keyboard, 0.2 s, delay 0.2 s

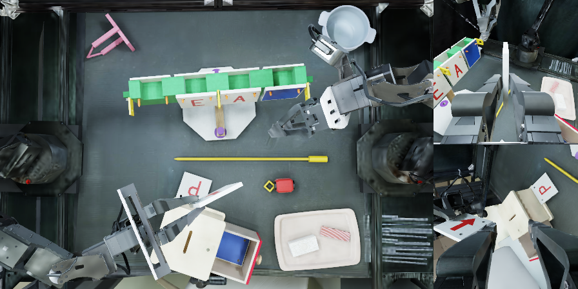R 99 534 49, -79 57 -21, 52 82 25, 32. L -41 520 -80, 86 32 39, 42 -2 -91, 7. Camera 862, -1 100 4, 100 1 0

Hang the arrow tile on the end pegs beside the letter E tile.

R> a5 r2 s14 k12 e6 l3 L> x7
